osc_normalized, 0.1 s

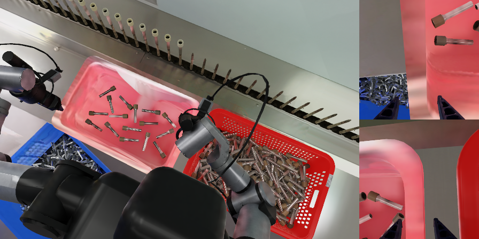R 358 35 196, 39 15 -91, -1 -99 -17, 34. L 180 551 197, 1 -10 -99, -2 -99 10, 41. Camera 144 -3 1217, 19 9 -98, 43 -91 0

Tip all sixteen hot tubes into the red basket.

[0.036, 0.009, -0.074, -0.010, -0.005, 0.003, 0.34, -0.007, -0.006, -0.084, -0.005, 0.003, 0.001, 0.23]
